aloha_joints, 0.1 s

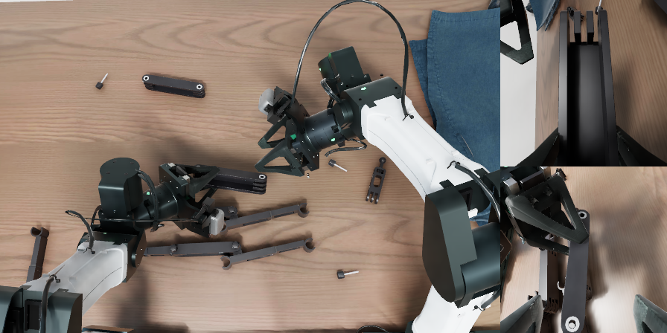R joints 19 110 78 -46 -59 -44, 323 6 148, -15 85 -51, 88 -11 -46, 57. L joints -8 83 20 28 43 93, 298 98 103, 52 -75 -41, -54 9 -84, 33. Camera 30 19 907, 34 1 -94, -2 -100 -2
[-0.143, 1.445, 0.347, 0.490, 0.756, 1.615, 0.36, 0.327, 1.922, 1.370, -0.802, -1.028, -0.760, 0.63]

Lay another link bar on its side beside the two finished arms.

[-0.149, 1.470, 0.341, 0.565, 0.746, 1.600, 0.24, 0.347, 1.927, 1.324, -0.760, -1.022, -0.707, 0.63]
